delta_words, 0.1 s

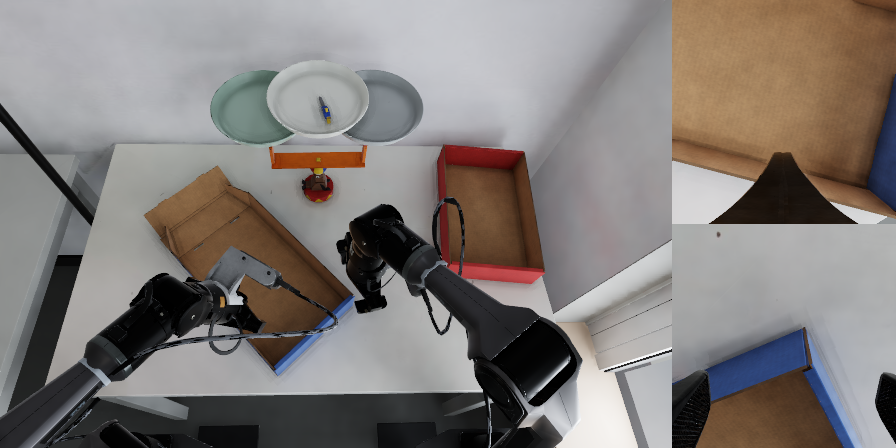R 61 752 288, -11 99 1, 28 4 -96, 93. L -142 718 233, 19 93 30, 86 -1 -51, 0. Camera 850, 3 87 48, 100 -3 0

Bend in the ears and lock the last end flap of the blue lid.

R left 6 up 5 near 6 tipaway 2 ccw 2 close 40 L left 20 up 4 away 45 tipaway 1 ccw 8 tipright 1
